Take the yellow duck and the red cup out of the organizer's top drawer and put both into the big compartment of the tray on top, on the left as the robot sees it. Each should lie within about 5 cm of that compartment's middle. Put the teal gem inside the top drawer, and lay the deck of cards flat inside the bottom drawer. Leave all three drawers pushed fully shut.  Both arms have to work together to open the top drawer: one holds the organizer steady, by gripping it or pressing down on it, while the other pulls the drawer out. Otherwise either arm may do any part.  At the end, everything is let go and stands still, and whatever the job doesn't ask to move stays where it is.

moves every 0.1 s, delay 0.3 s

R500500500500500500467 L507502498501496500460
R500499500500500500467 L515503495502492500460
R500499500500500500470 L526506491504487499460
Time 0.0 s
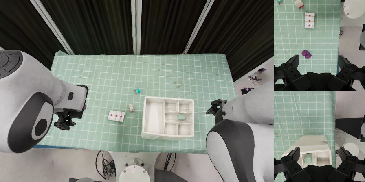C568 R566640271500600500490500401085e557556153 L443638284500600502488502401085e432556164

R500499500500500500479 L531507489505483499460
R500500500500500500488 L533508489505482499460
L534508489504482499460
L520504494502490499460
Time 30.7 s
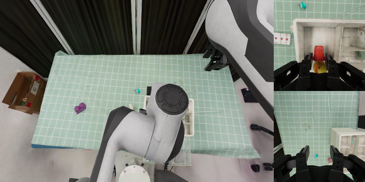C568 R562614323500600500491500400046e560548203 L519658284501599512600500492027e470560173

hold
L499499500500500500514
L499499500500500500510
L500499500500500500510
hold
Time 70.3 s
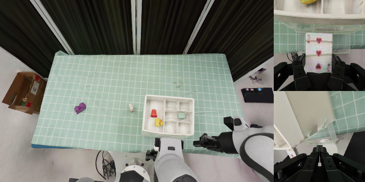C568 R560672254440580502573555459001e577557155 L525671248502597523600500490055e456577142

R475527490499505506499
R486519494500503503499e432472553
R484519500500503503499e434476562
R476526501500504506499e463485563
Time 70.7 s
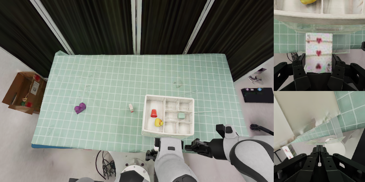C568 R553679251435576504567560456001e573555160 L525671248502597523600500490055e456577142

R480524501500502504499e485491549
R488521501
R495509507501501500499
R489515503
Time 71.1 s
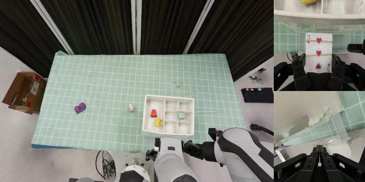C568 R546688250431572506562563453001e559548177 L525671248502597523600500490055e456577142

R489522501
R491518504
R492514505
R495508499499499500499
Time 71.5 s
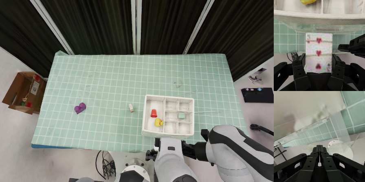C568 R543694251432573507562563453001e561547190 L525671248502597523600500490055e456577142

R498503495
R499499491497497500499
R498500485494495501499
R497500482493493501499
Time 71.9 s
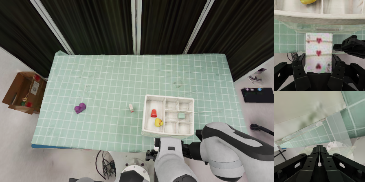C568 R541698251432573506562562453001e562548198 L525671248502597523600500490055e456577142

R498500481493494501499
R498500483494495500499
R499500486495495500499
R499500494498497500499
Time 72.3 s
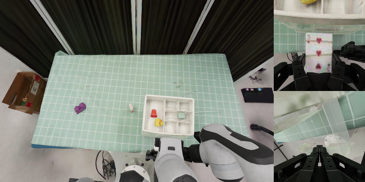C568 R540698244431572494565559453001e562547197 L525671248502597523600500490055e456577142

hold
R504492502
R508484503
R512475506
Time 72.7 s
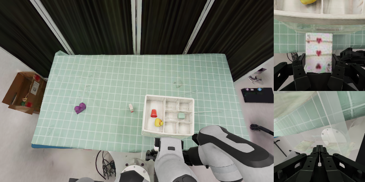C568 R540698241431572489567557453001e562547195 L525671248502597523600500490055e456577142

R513473507
R519480508
R525486509
R532492508
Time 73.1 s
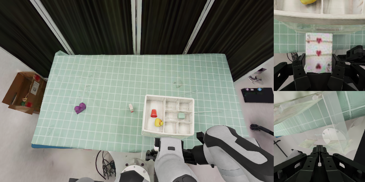C568 R544690243431572489567557453001e561547188 L525671248502597523600500490055e456577142

R534493507
R533494507
R532494507
R533495508
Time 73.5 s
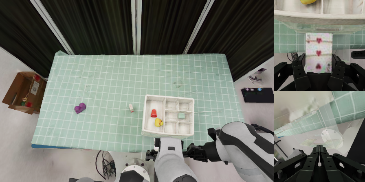C568 R556685246431572490567557453001e562547187 L525671248502597523600500490055e456577142

R532495508
R520497504
R514497503
R514497503
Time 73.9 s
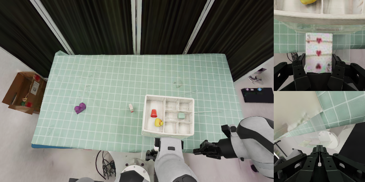C568 R570683249431572490567557453001e565547191 L525671248502597523600500490055e456577142

R518497504
R515498503
R510499502
R508499501
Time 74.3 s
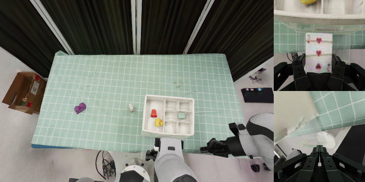C568 R576682250431572490567557453001e567548194 L525671248502597523600500490055e456577142

R508498501
R508499501
R508499502
R507499501
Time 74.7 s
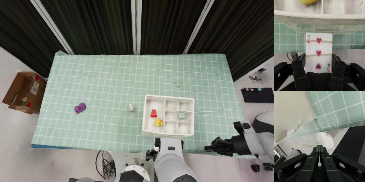C568 R580681251431572489567557453001e569548196 L525671248502597523600500490055e456577142

R505500500
R502500500
hold
hold
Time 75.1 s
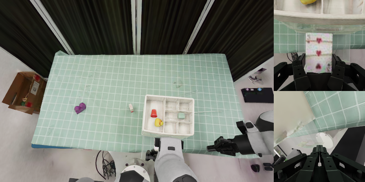C568 R582681252431572489567557453001e570548197 L525671248502597523600500490055e456577142

hold
L500511500
L500523501
L500534502
L501536502
L502526501
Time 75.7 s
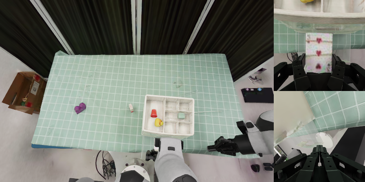C568 R582681252431572489567557453001e570548197 L525675247501597522600501490055e458576143

L501526501
L501529501
L500527501
L501523502
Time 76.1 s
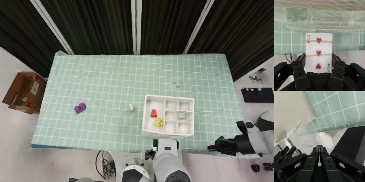C568 R582681252431572489567557453001e570548198 L526687248502597522600501490055e465574148

L502521501
L500523500
L499518502
L501513501
